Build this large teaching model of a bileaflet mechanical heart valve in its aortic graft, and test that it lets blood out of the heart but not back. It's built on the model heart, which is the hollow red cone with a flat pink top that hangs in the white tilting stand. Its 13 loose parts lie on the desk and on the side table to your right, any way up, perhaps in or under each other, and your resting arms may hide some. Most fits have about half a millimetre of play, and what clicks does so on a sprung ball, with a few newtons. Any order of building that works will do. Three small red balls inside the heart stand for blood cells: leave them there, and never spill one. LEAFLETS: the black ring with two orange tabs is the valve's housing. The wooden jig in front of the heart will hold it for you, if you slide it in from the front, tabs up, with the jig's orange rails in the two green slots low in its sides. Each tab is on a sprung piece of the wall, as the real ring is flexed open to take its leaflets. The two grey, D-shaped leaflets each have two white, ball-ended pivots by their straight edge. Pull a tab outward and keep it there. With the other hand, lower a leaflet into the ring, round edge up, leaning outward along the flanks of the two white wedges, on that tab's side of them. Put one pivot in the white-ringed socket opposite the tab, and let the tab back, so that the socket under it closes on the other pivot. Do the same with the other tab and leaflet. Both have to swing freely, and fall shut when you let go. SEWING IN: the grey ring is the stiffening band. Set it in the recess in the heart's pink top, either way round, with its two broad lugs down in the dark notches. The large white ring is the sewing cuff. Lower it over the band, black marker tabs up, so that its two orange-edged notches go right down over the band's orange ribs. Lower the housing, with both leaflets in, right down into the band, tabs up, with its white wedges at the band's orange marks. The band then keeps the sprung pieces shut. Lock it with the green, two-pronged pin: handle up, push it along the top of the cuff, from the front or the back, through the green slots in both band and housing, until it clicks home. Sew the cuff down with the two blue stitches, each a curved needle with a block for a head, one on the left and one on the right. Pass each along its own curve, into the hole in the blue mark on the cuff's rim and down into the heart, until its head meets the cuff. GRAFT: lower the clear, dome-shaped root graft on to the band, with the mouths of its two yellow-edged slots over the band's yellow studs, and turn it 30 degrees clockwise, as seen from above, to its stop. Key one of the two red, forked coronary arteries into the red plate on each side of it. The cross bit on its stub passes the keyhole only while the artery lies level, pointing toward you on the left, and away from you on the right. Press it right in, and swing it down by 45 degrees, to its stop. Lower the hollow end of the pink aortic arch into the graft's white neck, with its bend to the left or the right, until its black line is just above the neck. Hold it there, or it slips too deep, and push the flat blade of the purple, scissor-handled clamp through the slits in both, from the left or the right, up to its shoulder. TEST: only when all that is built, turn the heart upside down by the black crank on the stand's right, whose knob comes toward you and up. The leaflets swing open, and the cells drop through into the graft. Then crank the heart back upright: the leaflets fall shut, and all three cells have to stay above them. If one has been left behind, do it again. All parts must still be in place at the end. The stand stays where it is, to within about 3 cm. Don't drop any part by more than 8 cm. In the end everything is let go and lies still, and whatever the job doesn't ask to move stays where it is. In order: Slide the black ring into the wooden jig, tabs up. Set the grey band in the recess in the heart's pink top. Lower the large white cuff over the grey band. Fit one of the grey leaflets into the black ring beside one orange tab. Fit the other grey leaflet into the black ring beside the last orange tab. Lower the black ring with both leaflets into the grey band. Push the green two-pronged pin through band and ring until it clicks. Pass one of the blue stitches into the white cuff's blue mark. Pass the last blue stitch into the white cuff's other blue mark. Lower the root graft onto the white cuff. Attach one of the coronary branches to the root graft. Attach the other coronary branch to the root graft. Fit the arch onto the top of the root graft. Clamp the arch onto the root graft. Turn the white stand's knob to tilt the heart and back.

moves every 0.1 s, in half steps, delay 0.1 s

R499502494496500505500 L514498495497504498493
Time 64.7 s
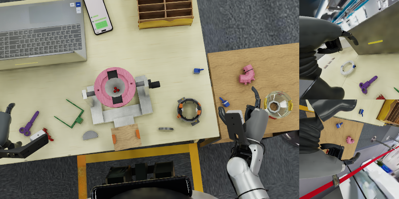C579 R569766301461535585588489545098e581742197 L397765283489596526513527405105e361710198

R501506488491500511500 L525494491494506495493
R503510474482500519500e477490464 L548486481489514491500
R501512463477500526500e470486451 L565482472484520488500e506508492
R501510447474502530500 L577472464484524485500e506508489
R498506440471498533500 L588474449481528482500
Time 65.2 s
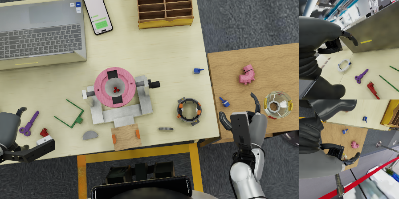C579 R569768295454540580588510546098e578740190 L408762279498599517503517401099e361709198

R497498439474496530500 L577472451483526486500
R496490441476494524500e503464444 L561468459486524489500
R494488449482494519500e501466453 L546472465490520490500
R498488458486496515500 L535478472493516492500e502502494
R498490470490496510500 L524486479495512496500e506506492
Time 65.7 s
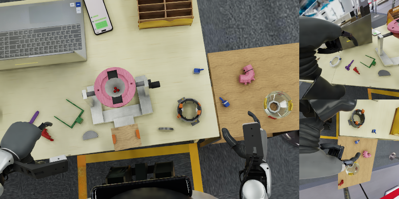C579 R567767281441543569580540544098e580732178 L424755267512599502483504401099e361709198

R499492479493496505500 L519492482495508496500
R499496489 L510496490
R501500496 L504496498
hold
hold
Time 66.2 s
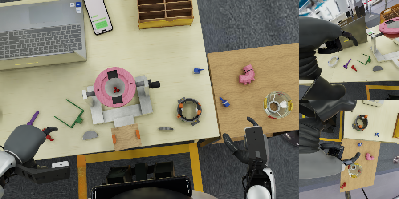C579 R567766278438543566578545544098e582729175 L428754264514599499479502402099e361709197

hold
R487496507503494500500
R471492518508488499500
R440484534517478495500
R418480543522470492500
R400472546529460489500
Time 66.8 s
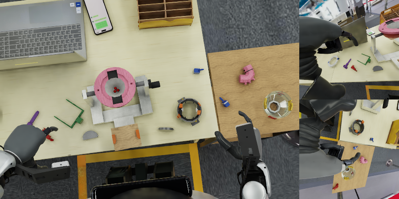C579 R558764282432540561573538556098e583732179 L428754264514599499479502402099e361709197

R391470544531456489500
R389468538534454486500
R388468529534452483500
R394474519533452480500
R400478511534452479500
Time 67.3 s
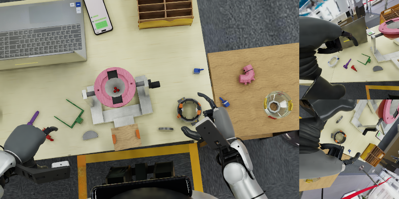C579 R527756291414536537542505591098e584741197 L428753264514599499479502402099e361710197

R410488501534452476500
R418492497535454474500
R431502491534454473500
R437510489532454472500
R453522489530456468500
